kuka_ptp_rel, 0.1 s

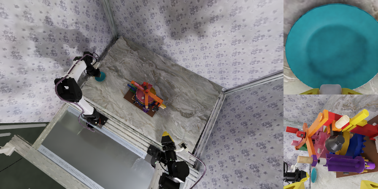R joints 1 20 45 -49 -31 55, 167 -213 272, 77 53 -35, -6 -49 -87, 43. L joints 30 109 80 -62 1 9, 296 480 55, -1 -2 -100, 38 -92 1, 15. Camera 168 -44 942, 20 11 -97, 50 -87 0

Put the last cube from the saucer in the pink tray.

R: GRIP(44.1)
L: PTP_REL {A1 0.09, A2 0.00, A3 0.12, A4 -0.10, A5 0.00, A6 0.09}
L: GRIP(9.6)
